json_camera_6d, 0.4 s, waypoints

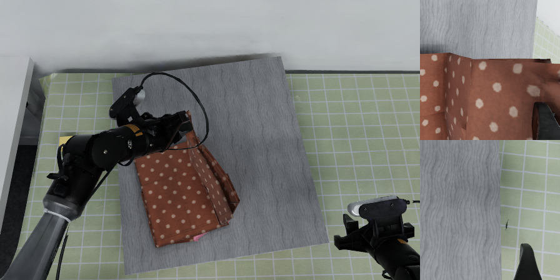R 298 157 787, -9 -25 97, 99 -15 6, 43. L -53 -24 773, 59 -19 79, 67 -43 -61, 12. Camera 1005, 0 -38 -93
{"right": {"position": [0.298, 0.157, 0.787], "rotation": [-0.127, -0.958, -0.256, 0.988, -0.145, 0.056], "gripper": 0.043}, "left": {"position": [-0.053, -0.024, 0.773], "rotation": [-0.455, -0.881, 0.128, 0.668, -0.433, -0.605], "gripper": 0.012}}

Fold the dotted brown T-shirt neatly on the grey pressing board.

{"right": {"position": [0.298, 0.158, 0.787], "rotation": [-0.125, -0.959, -0.255, 0.988, -0.144, 0.058], "gripper": 0.044}, "left": {"position": [-0.102, 0.001, 0.814], "rotation": [-0.449, -0.883, 0.134, 0.663, -0.430, -0.613], "gripper": 0.000}}
